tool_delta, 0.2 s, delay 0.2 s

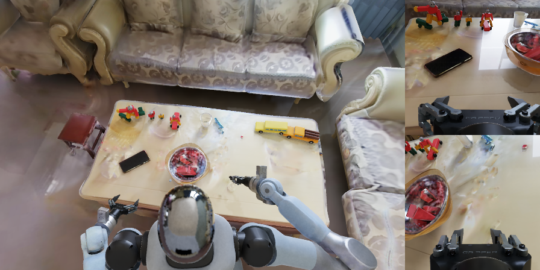R 179 1185 473, -39 78 49, 92 38 12, 49. L -363 1211 376, 21 60 77, 97 -4 -23, 103. Camera 1331, 1 85 53, 100 -1 0

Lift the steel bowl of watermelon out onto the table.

R520462538508479521473
